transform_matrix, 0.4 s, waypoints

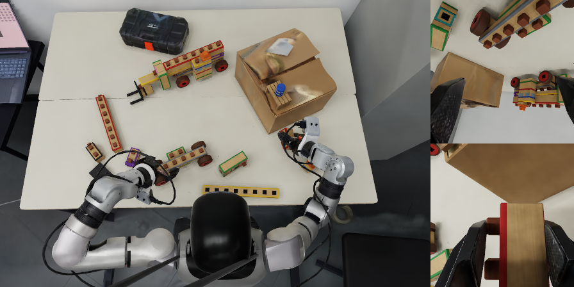R 350 -222 109, 65 42 -63, 11 -88 -47, 43. L 244 156 172, 49 -37 -79, 43 89 -15, 81. Camera 14 3 1034, 32 0 -95, -2 -100 -1
right matrix: 0.752 0.108 0.650 0.350 -0.238 -0.875 0.421 -0.222 0.614 -0.472 -0.633 0.109; gripper: 0.043
left matrix: -0.755 0.432 0.493 0.244 0.263 0.889 -0.375 0.156 -0.600 -0.153 -0.785 0.172; gripper: 0.081

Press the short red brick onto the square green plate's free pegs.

right matrix: 0.833 0.398 0.384 0.326 -0.087 -0.591 0.802 -0.061 0.547 -0.701 -0.458 0.119; gripper: 0.000
left matrix: -0.451 0.619 0.643 0.271 0.518 0.768 -0.376 0.143 -0.727 0.164 -0.667 0.155; gripper: 0.082
